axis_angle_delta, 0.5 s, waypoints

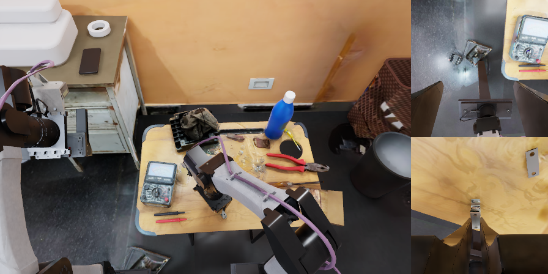R 196 -93 36, 1 -1 -100, 57 -82 1, 9. L 278 267 304, 46 -3 -89, -1 -100 3, 87. Camera -7 -30 847, 49 -3 -87, -5 -100 1

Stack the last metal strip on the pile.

right position: 0.5 0.3 0.8; rotation: 0.56 -0.83 0.02 1.5; gripper: 2.5
left position: 0.0 0.0 0.0; rotation: -0.01 -0.89 -0.45 0.1
